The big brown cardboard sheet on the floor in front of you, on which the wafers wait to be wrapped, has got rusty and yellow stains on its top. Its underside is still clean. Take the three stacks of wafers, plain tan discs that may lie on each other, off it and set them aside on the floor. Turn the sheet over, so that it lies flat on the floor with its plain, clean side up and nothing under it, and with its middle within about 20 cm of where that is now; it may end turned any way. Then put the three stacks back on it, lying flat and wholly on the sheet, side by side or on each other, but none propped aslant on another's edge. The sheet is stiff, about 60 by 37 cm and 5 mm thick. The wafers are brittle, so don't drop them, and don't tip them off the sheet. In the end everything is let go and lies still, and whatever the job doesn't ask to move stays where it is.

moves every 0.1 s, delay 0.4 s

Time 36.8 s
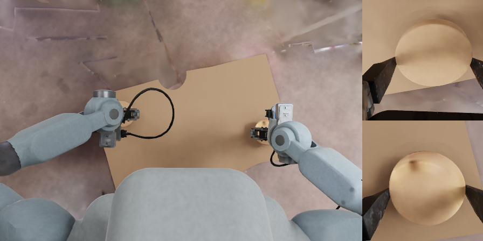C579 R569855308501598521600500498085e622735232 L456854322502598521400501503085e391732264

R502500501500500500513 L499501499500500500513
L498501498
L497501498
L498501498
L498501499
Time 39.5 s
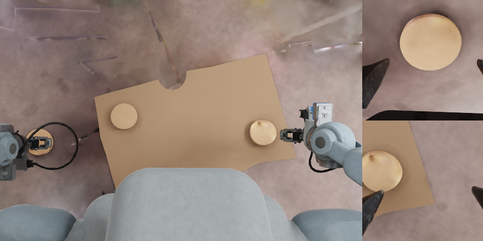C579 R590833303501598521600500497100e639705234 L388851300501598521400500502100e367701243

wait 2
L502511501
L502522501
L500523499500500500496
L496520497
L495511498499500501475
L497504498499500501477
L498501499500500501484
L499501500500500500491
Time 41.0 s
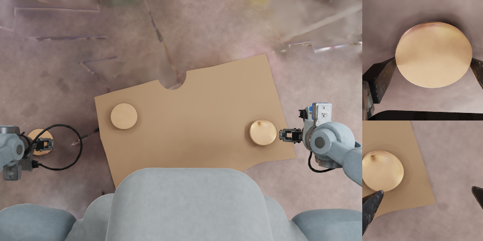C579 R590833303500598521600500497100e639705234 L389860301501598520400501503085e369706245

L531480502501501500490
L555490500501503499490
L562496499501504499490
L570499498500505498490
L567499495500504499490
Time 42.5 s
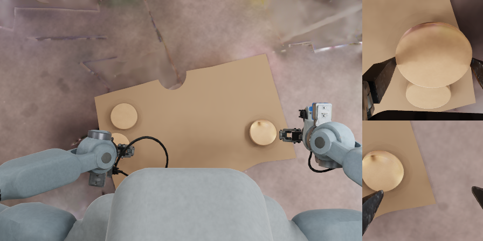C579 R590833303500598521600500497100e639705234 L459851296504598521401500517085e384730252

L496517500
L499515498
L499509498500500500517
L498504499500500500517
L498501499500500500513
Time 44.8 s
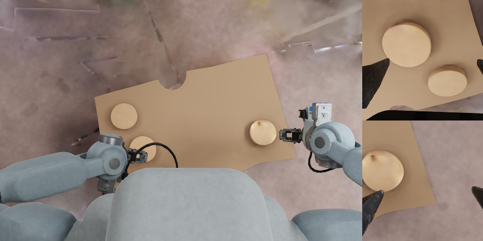C579 R590833303500598521600500497100e639705234 L456838291504598520402500520100e380725250

L503498501
L502498501
L502498501
L502499502
hold
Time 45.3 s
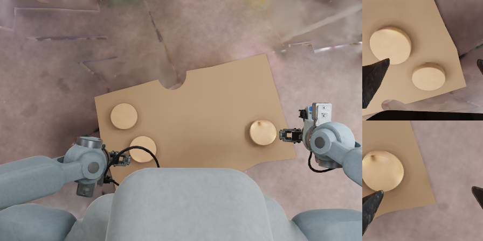C579 R590833303500598521600500497100e639705234 L450833289504598520402500520100e373715247

hold
hold
hold
hold
hold
hold
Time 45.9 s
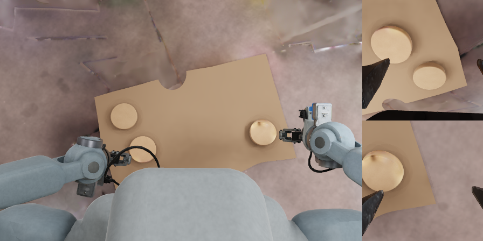C579 R590833303500598521600500497100e639705234 L451833289504598520402500520100e373715247

hold
hold
hold
hold
hold
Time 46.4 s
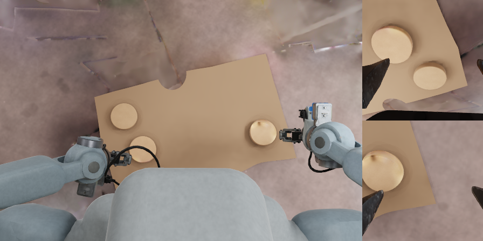C579 R590833303500598521600500497100e639705234 L451833289505598520402501520100e373716247

hold
hold
hold
hold
hold
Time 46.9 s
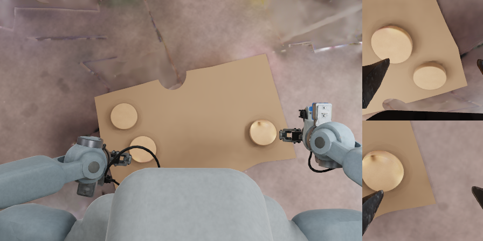C579 R590833303500598521600500497100e639705234 L451833289505598520402500520100e373716247

done
